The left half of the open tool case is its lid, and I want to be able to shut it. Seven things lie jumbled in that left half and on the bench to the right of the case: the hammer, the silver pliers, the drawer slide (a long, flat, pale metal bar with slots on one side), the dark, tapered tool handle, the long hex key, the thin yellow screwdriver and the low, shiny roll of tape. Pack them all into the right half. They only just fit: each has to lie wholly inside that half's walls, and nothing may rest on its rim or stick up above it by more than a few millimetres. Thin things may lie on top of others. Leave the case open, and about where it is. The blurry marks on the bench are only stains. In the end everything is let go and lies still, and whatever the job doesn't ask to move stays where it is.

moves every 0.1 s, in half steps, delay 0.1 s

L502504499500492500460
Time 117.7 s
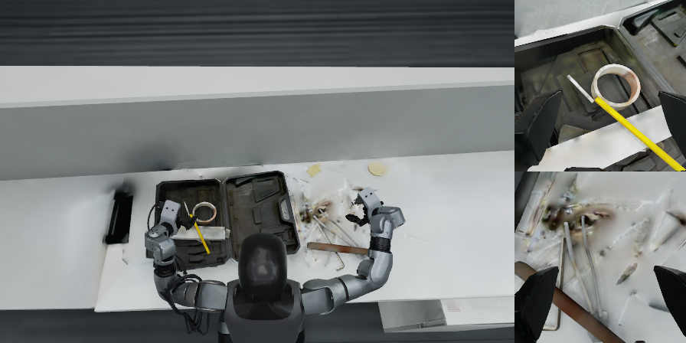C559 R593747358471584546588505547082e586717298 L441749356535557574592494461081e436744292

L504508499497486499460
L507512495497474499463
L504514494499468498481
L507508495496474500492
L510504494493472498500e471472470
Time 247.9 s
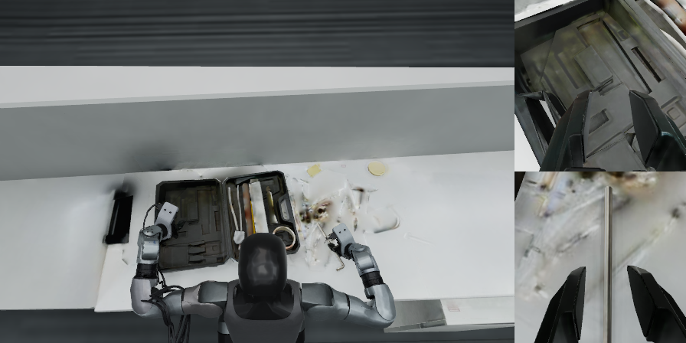C559 R576776339473583548590504543035e588724274 L436753351535569563589497454031e426724280

R518502495498504494500
R518500497500504494500
R518500497498504494500
R518500495498504494500
R518500495498504494500
R518502495498504494500
R518500495498504494500
R518500495498504494500
R516500496498504494500
R518500497498504494500
R516500498500502494500
R516500498500502494500
R516500496500504494500
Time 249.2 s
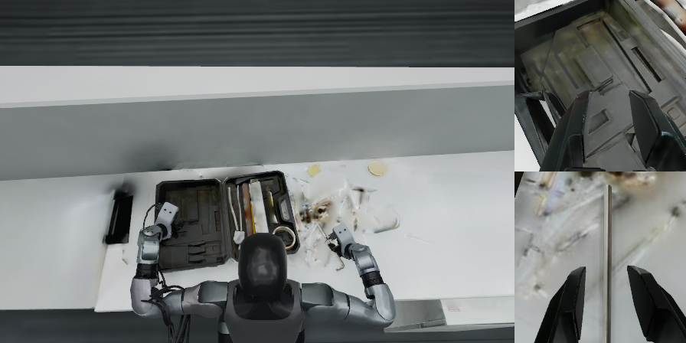C559 R576776339473583548590504543035e588724274 L436753351535569563589497454031e426724280

R518502495498504494500
R518502495498504494500
R518500495499504496500
R518502495498504494500
R519506495498504494494
R521512494498504494494
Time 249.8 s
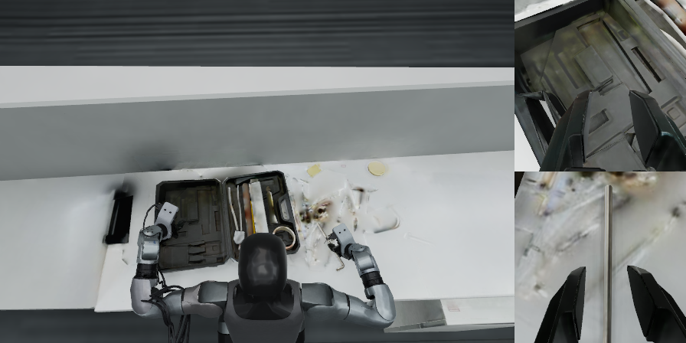C559 R576776339473583548590504544034e588724274 L436753351535569563589497454031e426724280

R521514494498506494500
R521516492498506494500
R519516495498506494500
R521514494500504494500
R521516494498504494500
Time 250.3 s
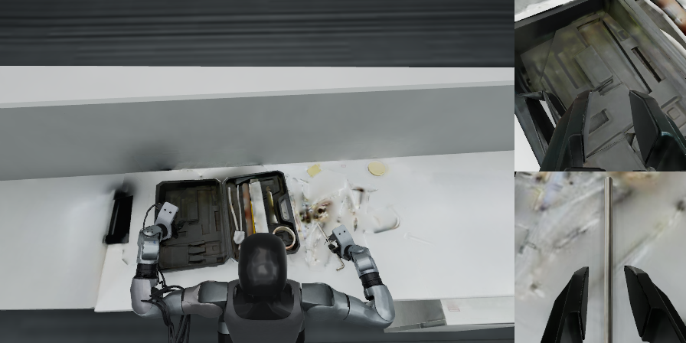C559 R576779338473584548590504543029e588725274 L436753351535569563589497454031e426724280

R521518494498504494500
R521518492498506494500
R519518493498504494500
R519516495498504494500
R521518494498504494500
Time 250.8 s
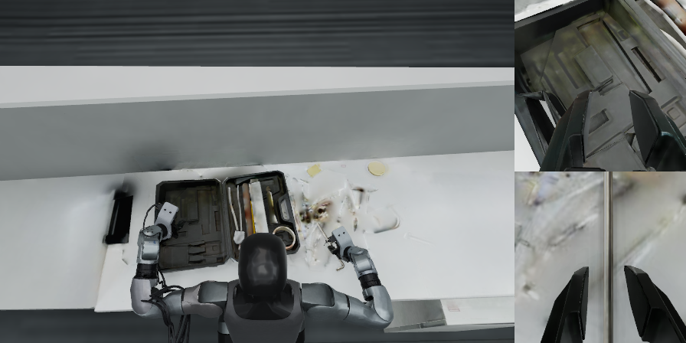C559 R577782338473583548590504543029e588727274 L436753351535569563589497454031e426724280

R519518495498504494500
R519518495498504494500
R517516494498504494500
R519516493498504494500
R519518495498504494500
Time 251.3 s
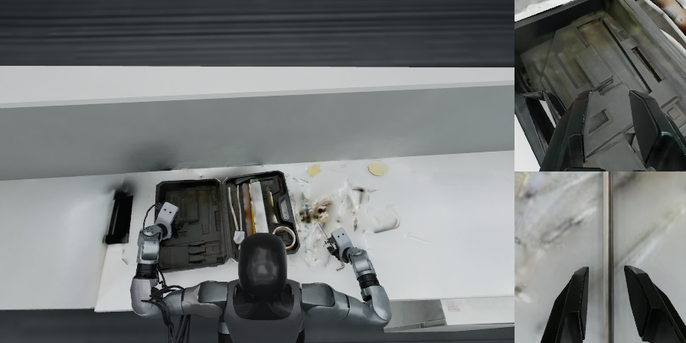C559 R577785338473583548590504542029e587728274 L436753351535569563589497454031e426724280

R519516495498504494500
R500500500500500500500
R500500500500500500500
hold
R509502496
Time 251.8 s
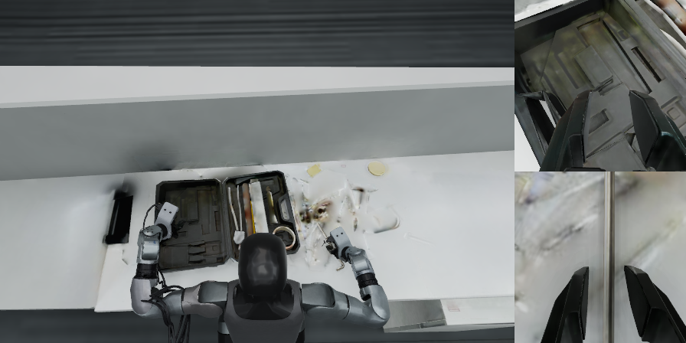C559 R576785340472582550590504544029e587729275 L436753351535569563589497454031e426724280

R513502495
R513502495499502496471
R515502494499504496471
R515502494499504496486
R515502494499504496492
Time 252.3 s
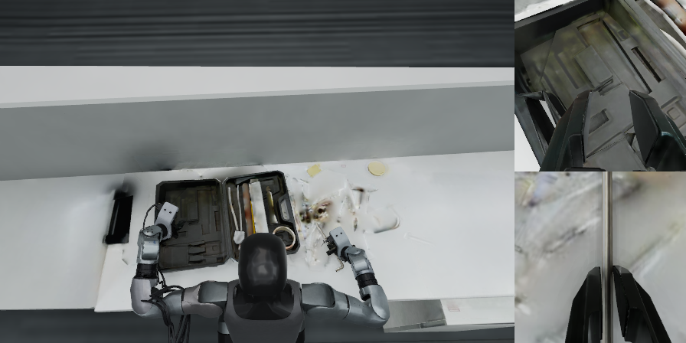C559 R575785340471582550590504544010e587730275 L436753351535569563589497454031e426724280

R515502494499504496492
R515502494499504496492
R515502494
R515502494
R515502494
R513502495
R511502496
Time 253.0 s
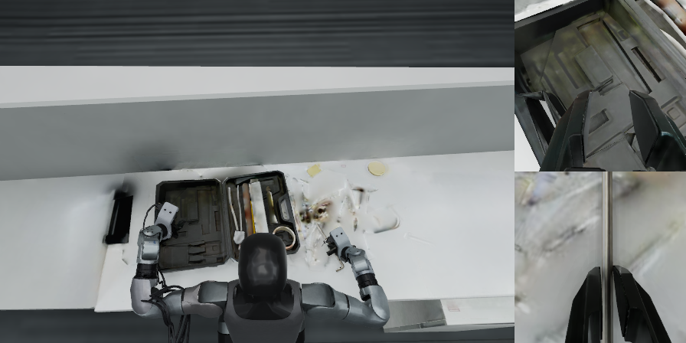C559 R575785340472582550590504544010e587730274 L436753351535569563589497454031e426724280

R509502496
R507502497
R506502498
R506502498
R506502498
R506502498
R506502498
R506502498
R504502499
hold
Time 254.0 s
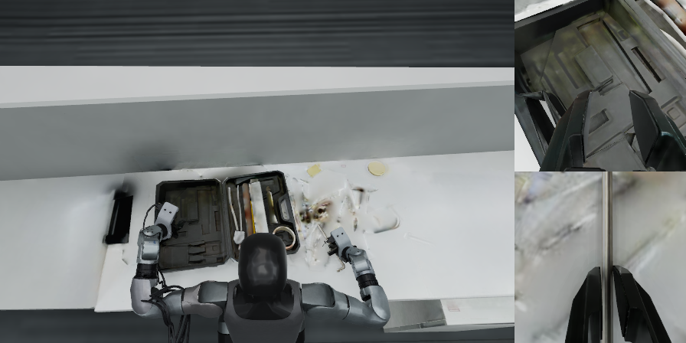C559 R576785340473582550590503543010e587729274 L436753351535569563589497454031e426724280

hold
R501486497
R501472497497502497492
R496432501499502496492
R485396510501502497492
R461406528502504499492
R439432541501504504492
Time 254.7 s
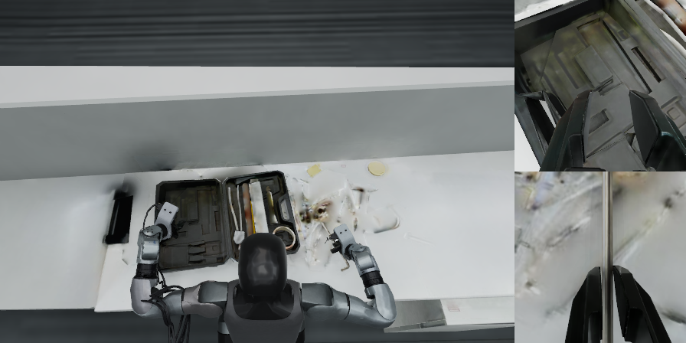C559 R578775339479585548592501540010e588723275 L436753351535569563589497454031e426724280

R436462535500504504492
R437488526495506504492
R434502528493506505492
R429508532493504505492
R434512530493506503492
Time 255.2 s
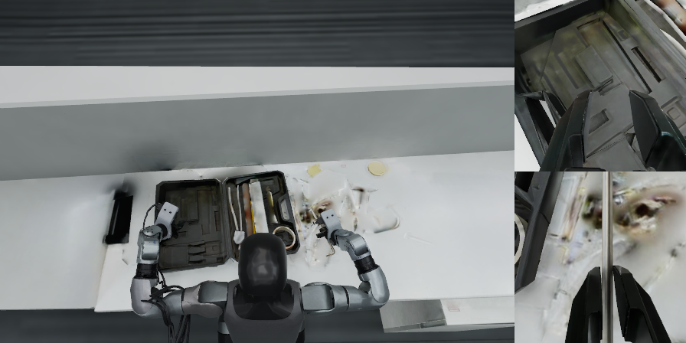C559 R564766349479584551593502536010e587726288 L436753351535569563589497454031e426724280

R431510531493508503492
R431506533495506504492e472510560
R429504534497506503492e472500556
R428506536499508503492
R421504535498508505492
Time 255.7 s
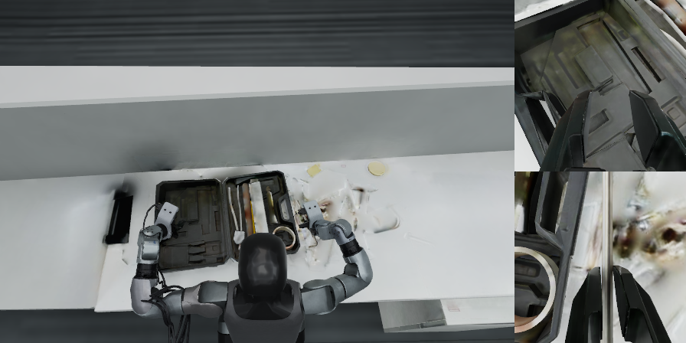C559 R550768357481585549595503530010e580732302 L436753351535569563589497454031e426724280

R423500534499510503492
R423498534500510500492
R422498532502510499492
R424498531502510499492
R422496530502510499492
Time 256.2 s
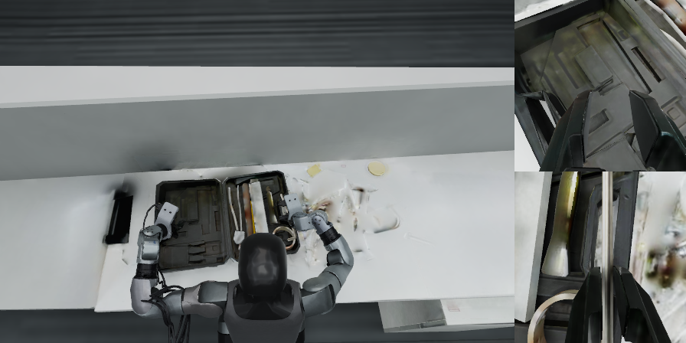C559 R533769364485586549597503524010e569735313 L436753351535569563589497454031e426724280

R428494530504510499492
R450492521504508499492e441514520
R460496520504506499492e445516513
R461494521506506500492
R468494523506506498492
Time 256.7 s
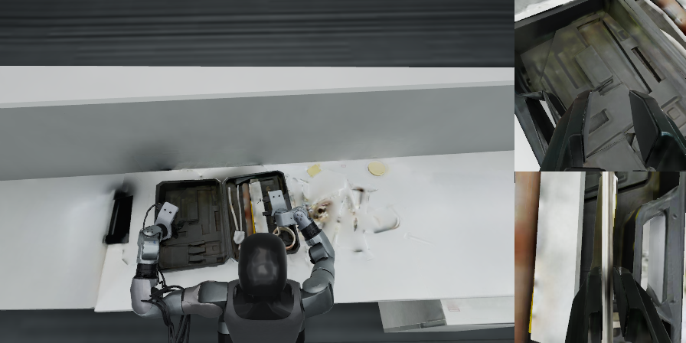C559 R521771368489587549598502518010e556738319 L436753351535569563589497454031e426724280

R465490520506504500492
R468490517506502500492
R468490512506500500492
R468490512506498500492e467502504
R468488512507498502492e465504505
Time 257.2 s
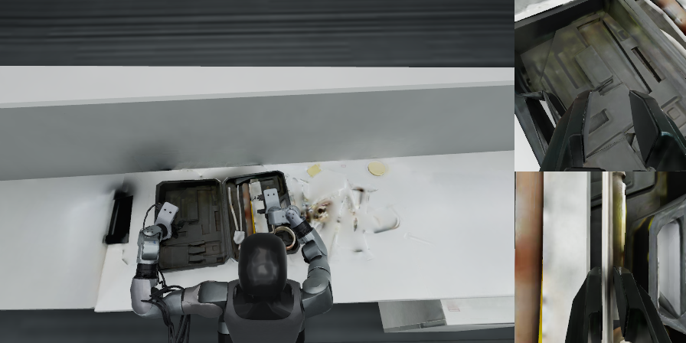C559 R517773370494587549599500513010e551738320 L436753351535569563589497454031e426724280

R473486515507500502492
R480488514506500500492
R478486511
R479482508506498504492
R481482507506496504492
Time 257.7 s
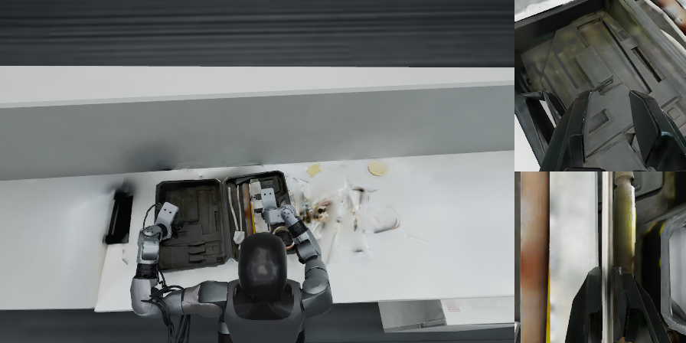C559 R515773371495587549599499512010e547739320 L436753351535569563589497454031e426724280

R479482506506496504492
R481482507507496502492
R481482507507496502492
R481482507506496504492
R481482505506496504492
R481482505506496504492
R481482507507496502492
R481482507508496503492
R481482507508496503492
R479482506506496504492
R481482505505496502492
R481482505505496502492
R481482507508496503492
R479482508508496503492
R479480508508496503492
R481482505508496503492
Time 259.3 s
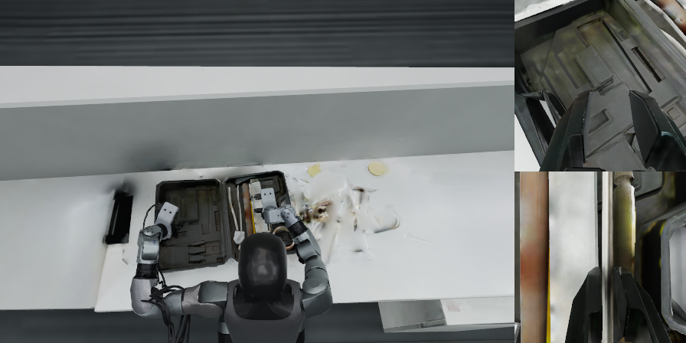C559 R515774371495587549599499511010e547739320 L436753351535569563589497454031e426724280

R481482505506494504492
R479482506506494504492
R481482505505496502492
R481482507507496502492
R481482507507496502492
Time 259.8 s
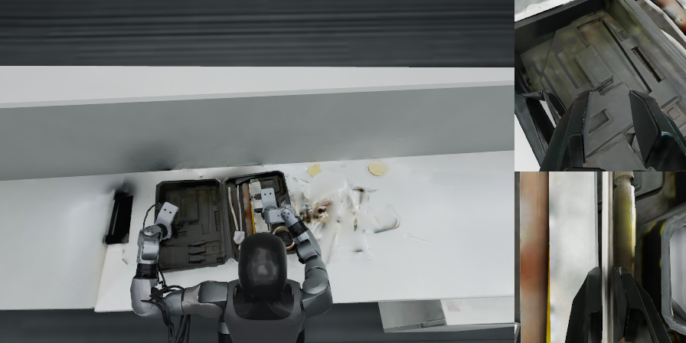C559 R515774371495587549599499511010e547739320 L436753351535569563589497454031e426724280

R481480507508496503492
R481480505508496503492
R474484506508496503492
R471488507510496503492
R469490508510496503492
R472494506508496503492
R472498506508496503492
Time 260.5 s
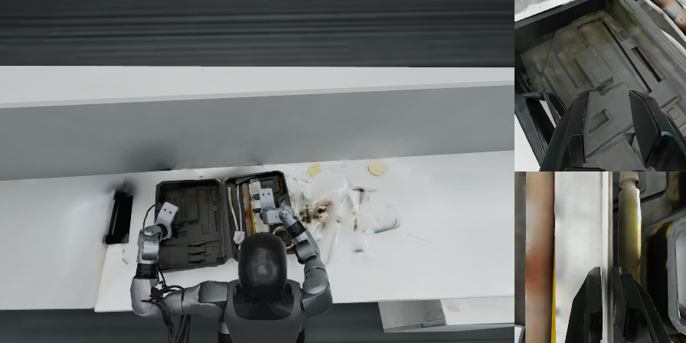C559 R513774372495586551599499511010e546739320 L436753351535569563589497454031e426724280

R474498506507498502492
R476498505507496502492
R478500504505496502492
R480500503505496502492
R482504503505496502492
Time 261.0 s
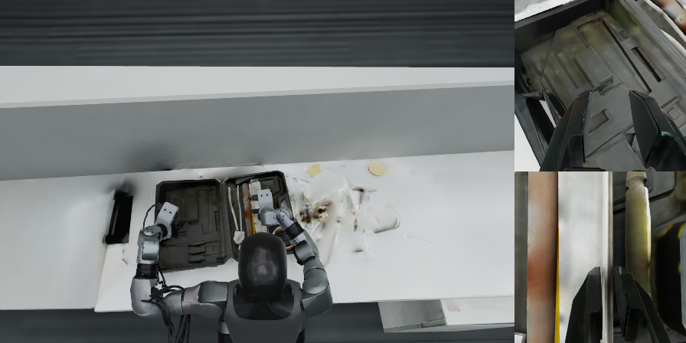C559 R512776372495585552599499511010e545740320 L436753351535569563589497454031e426724280

R500500500500500500492
R500500500
hold
R485492501
R484490502
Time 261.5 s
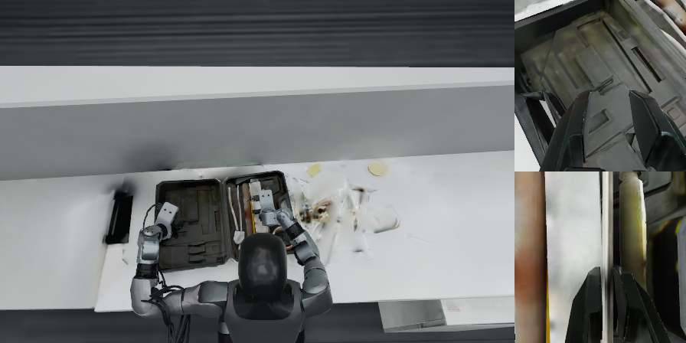C559 R513778372497586551600498509010e545740319 L436753351535569563589497454031e426724280

R484490504
R484484502505496502492
R484478502506496504492
R482476503506496504492
R478470504507494506492
R478468504507494506492
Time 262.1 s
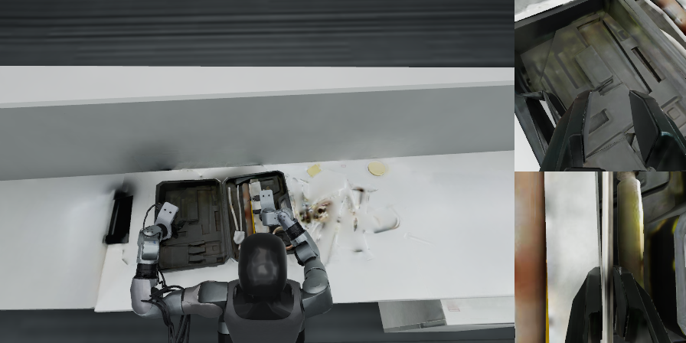C559 R514777372497586551600498508010e546741319 L436753351535569563589497454031e426724280

R476466505508492505492
R500500500500500500492
R500500500
R494496502
R487486505
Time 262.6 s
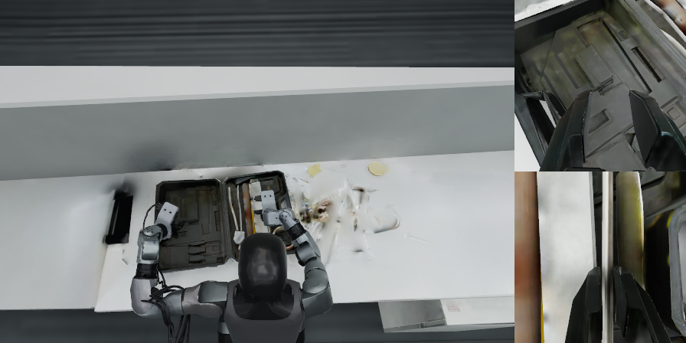C559 R515778371498587550600498508010e546741319 L436753351535569563589497454031e426724280

R484486504506496504492
R482486505506496504492
R481484505506496504492
R481482507506496504492
R481482505506496504492
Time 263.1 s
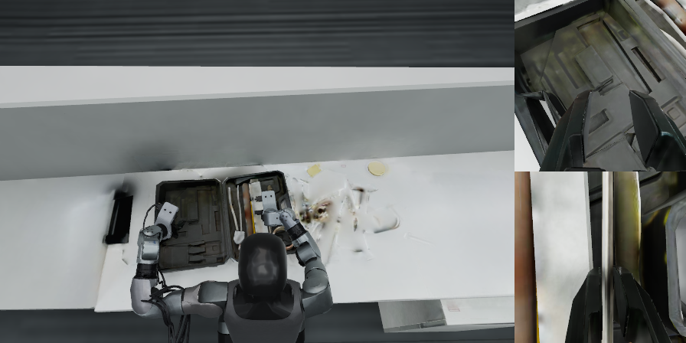C559 R516778371499587549600498507010e546741319 L436753351535569563589497454031e426724280

R473466508508492505492
R467450509512490508492
R452440510515486511492
R444438511518484512492
R444452511515486511492
R452468508512488508492
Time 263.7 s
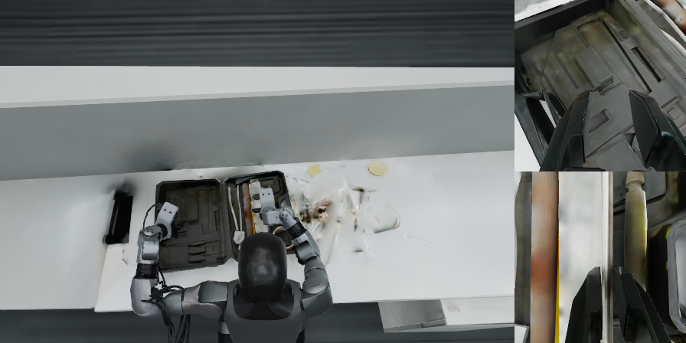C559 R512772372493584553599501512010e546740320 L436753351535569563589497454031e426724280

R457476506509490507492
R462480506510492505492
R462480506510492503492
R462480508510492503492
R466480507508492503492
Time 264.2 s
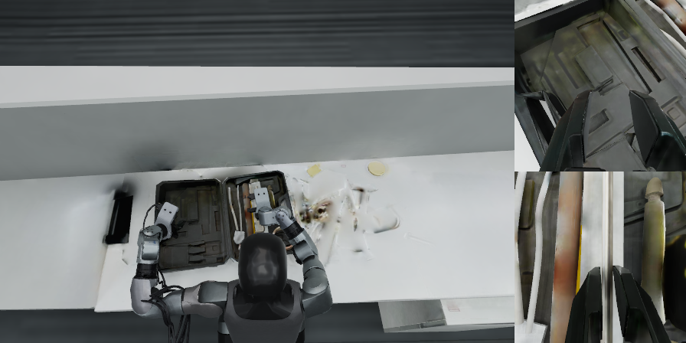C559 R507771372489583555599503515010e544739320 L436753351535569563589497454031e426724280

R474482506508494503492
R476482505508494503492
R478480504506494504492
R478482504506496504492
R478482504506496504492
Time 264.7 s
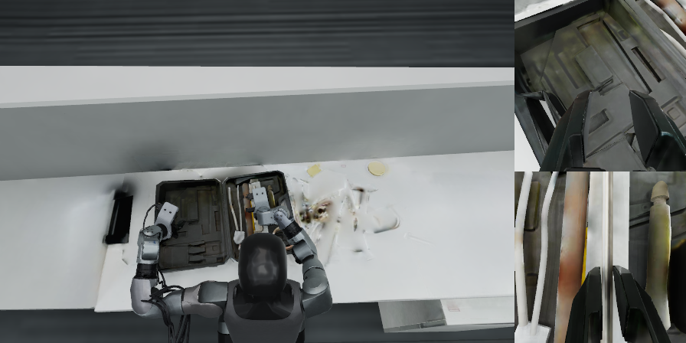C559 R506771372488583555599503516010e543739321 L436753351535569563589497454031e426724280

R480480503508496503492
R480480503508494503492
R480480503508494503492
R480480503506494504492
R480482503506496504492
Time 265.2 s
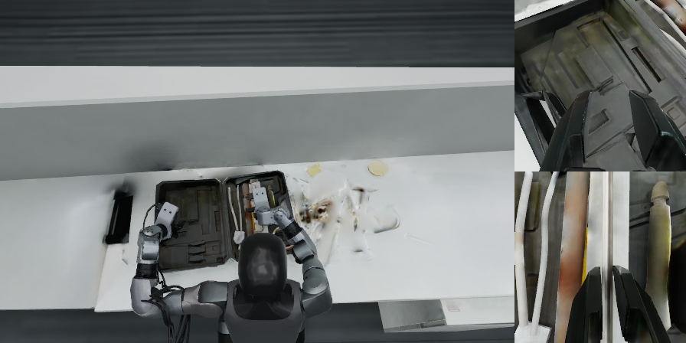C559 R506771372488582555599503516010e543739321 L436753351535569563589497454031e426724280

R480482503505496502492
R480482503507496502492
R480482503507496502492
R480480503508494503492
R478480504506494504492
R478480504506494504492
R480482503506496504492
R480482503508496503492
R480480503508496503492
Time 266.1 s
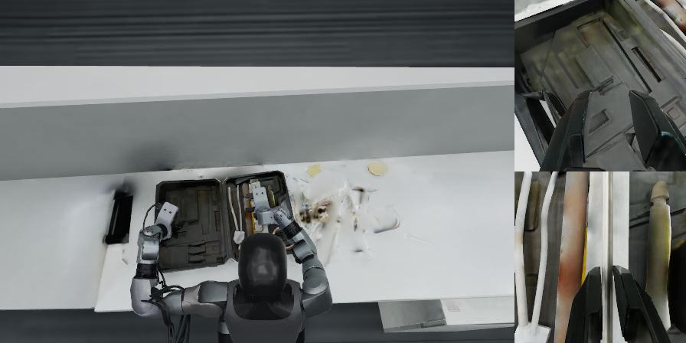C559 R506771372488583555599503516010e543739321 L436753351535569563589497454031e426724280

R480480503508494503492
R477480502506494504492
R477482502506494504492
R480482503505494502492
R480482503507496502492
R480482503507496502492
R480480503508496503492
R480480503506494504492
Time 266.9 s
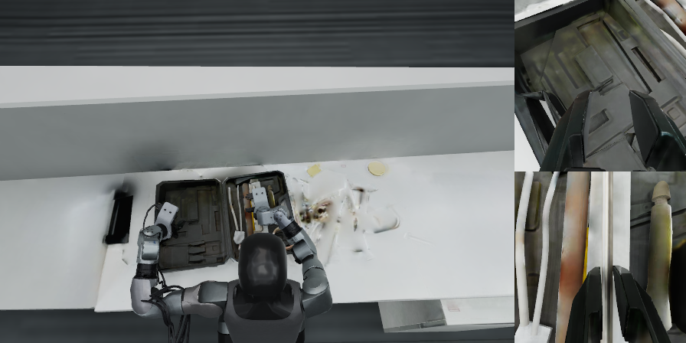C559 R506771372488583555599503516010e543739321 L436753351535569563589497454031e426724280

R480480503506494504492
R484486502505496502492
R486492503503498501492
R489494504502498499492
R488498502
R484496504503496501492
R484494504
R486498503
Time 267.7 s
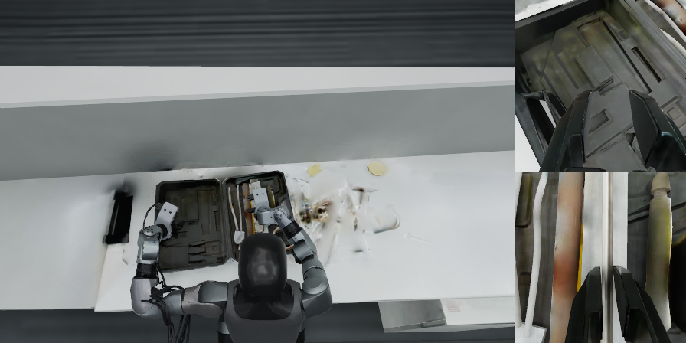C559 R507773372490584553599502515010e543739321 L436753351535569563589497454031e426724280

R482498505505496502492
R482498505
R482498505
R482500503505496502492
R482500503505496502492
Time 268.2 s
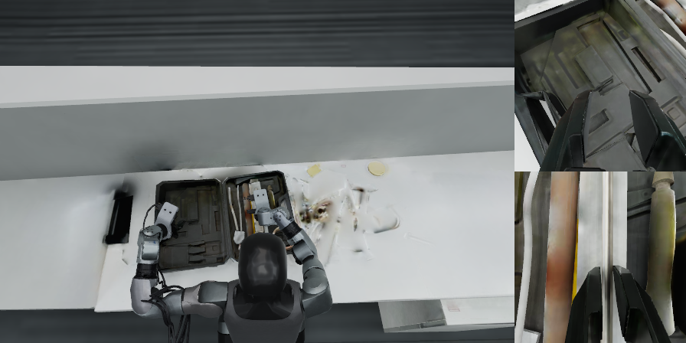C559 R507776372491585552599502515010e543739320 L436753351535569563589497454031e426724280

R480500503505496502492
R480500503505496502492
R480500503505496502492
R484504502504496500492
R500500500500500500492
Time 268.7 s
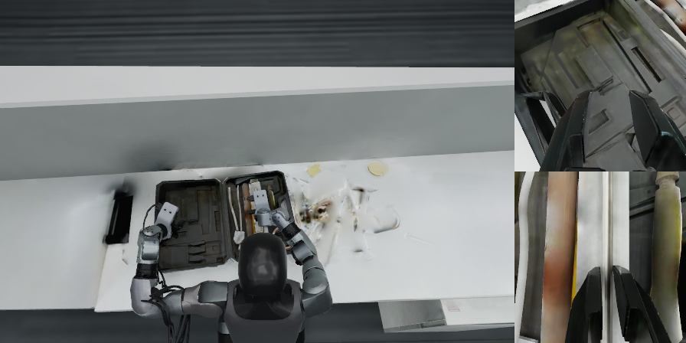C559 R507778373490584553599502514010e543740320 L436753351535569563589497454031e426724280

R500500500
R497498497
R497496499
R495494498
R493494498
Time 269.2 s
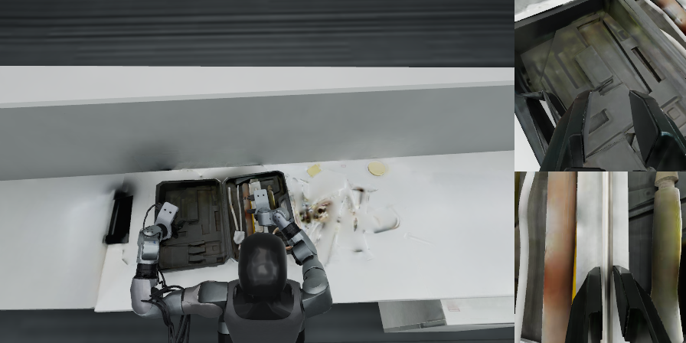C559 R507778373490584553599503513010e543740320 L436753351535569563589497454031e426724280

R493494498
R491494499
R491494499
R491496499502496499522
R491494499503496501522
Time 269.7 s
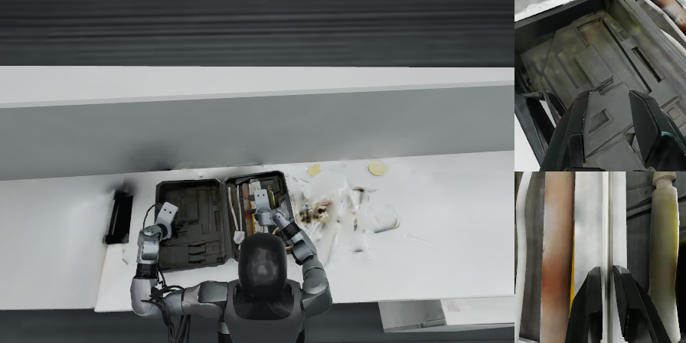C559 R507778373491584553599503513012e543740320 L436753351535569563589497454031e426724280

R491494499503498501516
R491494499
R489494498
R487494499
R487494499
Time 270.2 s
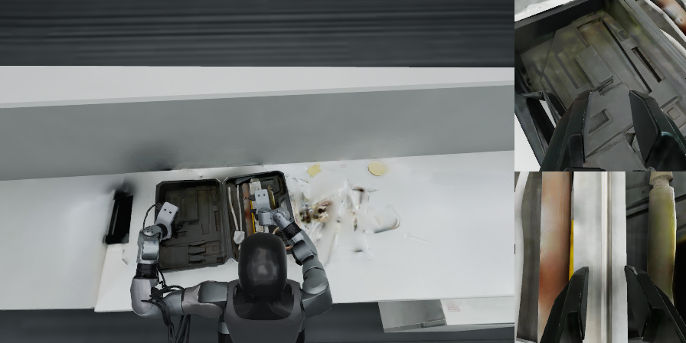C559 R508778373491584553599502512030e543740320 L436753351535569563589497454031e426724280

R487478499
R486462497
R495428498505492502500
R501398504508488505500
R524414506513482506500
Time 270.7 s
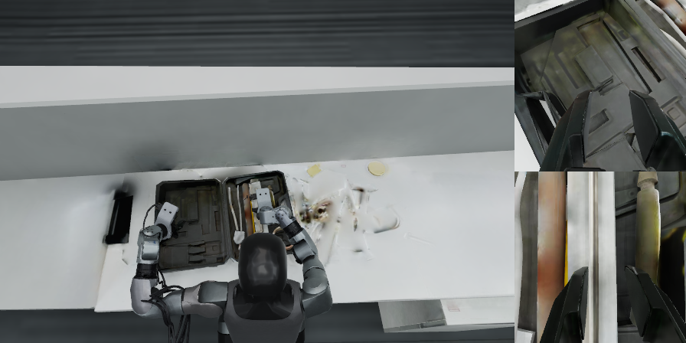C559 R511772373493585552599501512030e545739320 L436753351535569563589497454031e426724280

R541442506513476506500
R547462505515476505500
R542468503513474506500
R546470504514474508500
R548470507513476506500
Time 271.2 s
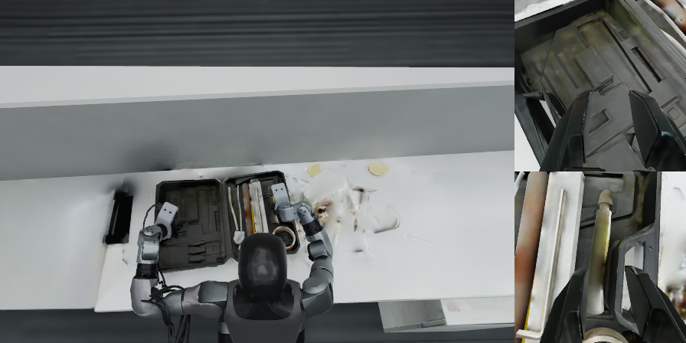C559 R525764374485582556597501524030e557736320 L436753351535569563589497454031e426724280

R550470507513476506500
R552470506513476506500
R552472506513478506500
R550472502513478506500e562456465
R551474498512478504500e558454461
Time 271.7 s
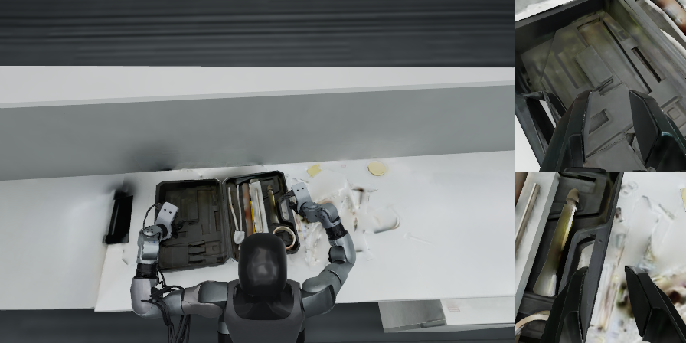C559 R542760374476578558593502536030e572730314 L436753351535569563589497454031e426724280

R546476497510480505500
R542478492508480505500
R552476491508480505500
R552474491508482503500
R553472492510482503500
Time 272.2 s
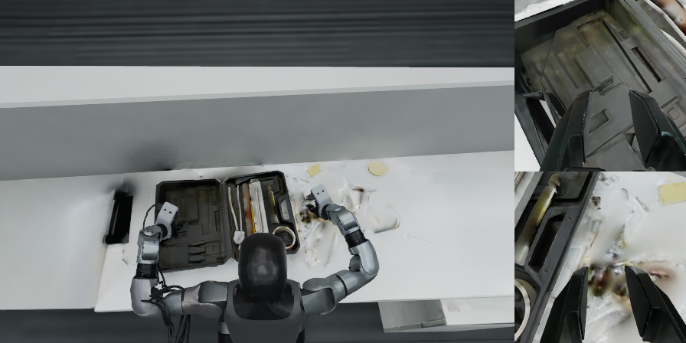C559 R557758370468576557589502546030e583721304 L436753351535569563589497454031e426724280

R557474491508484503500
R557476491507484502500
R533480498507488502500
R527482498507490502500
R525484499507490502500
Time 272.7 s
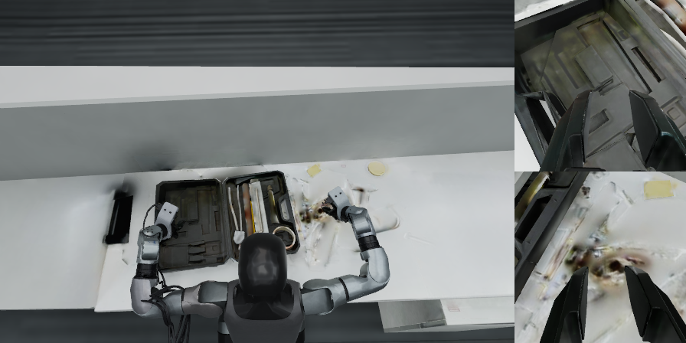C559 R569755367462575555584502554030e587716297 L436753351535569563589497454031e426724280

R530482499506492500500
R523484500506492500500
R521486498504494500500
R517488500504494500500
R515488501504496500500
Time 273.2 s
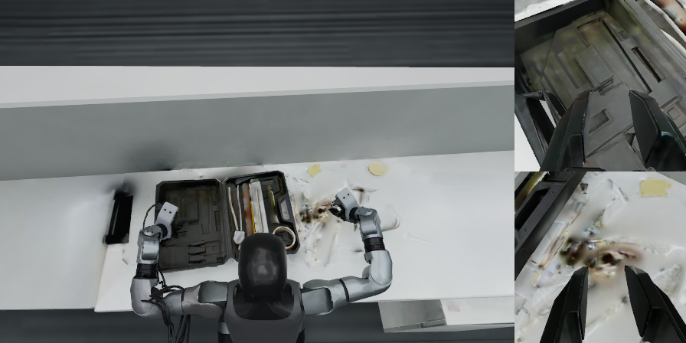C559 R575754366460574554582502558030e587714296 L436753351535569563589497454031e426724280

R515490501504496500500
R513488501504496500500
R511488502504496499500
R505490502
R501492504
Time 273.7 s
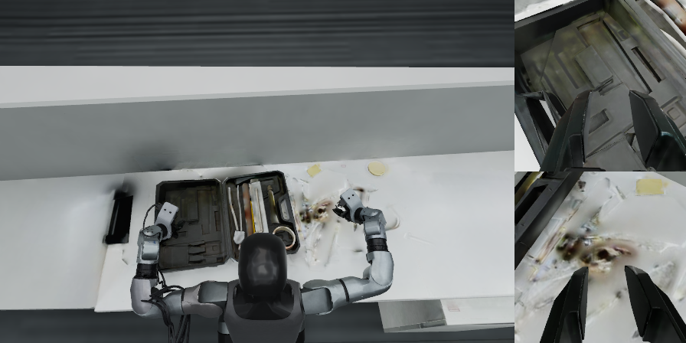C559 R578753365459573554581502559030e587714295 L436753351535569563589497454031e426724280

R500490504
R498490505
R498490505
R498490505
R498490505
R498490505
R498490505
R498492505
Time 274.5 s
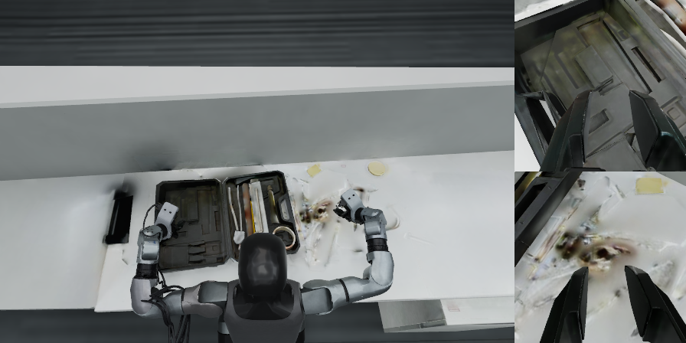C559 R578753365459573554581502559030e587714295 L436753351535569563589497454031e426724280

R499494503
R499496503
hold
hold
hold
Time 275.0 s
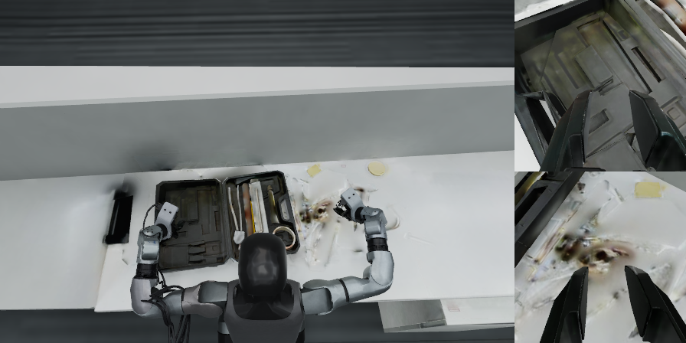C559 R578752366459573555580501559030e587714295 L436753351535569563589497454031e426724280

hold
hold
hold
hold
hold
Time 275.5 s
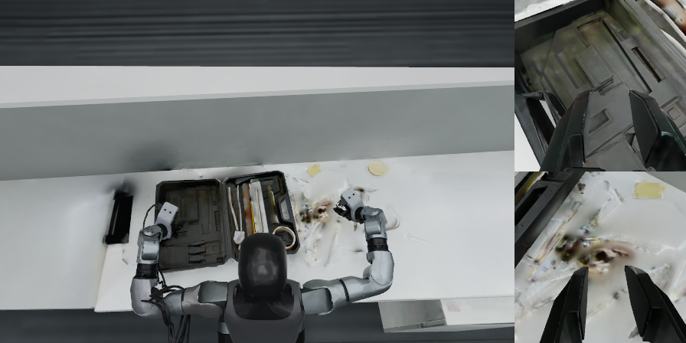C559 R578752366459573555580501560030e587714295 L436753351535569563589497454031e426724280

hold
hold
hold
hold
hold
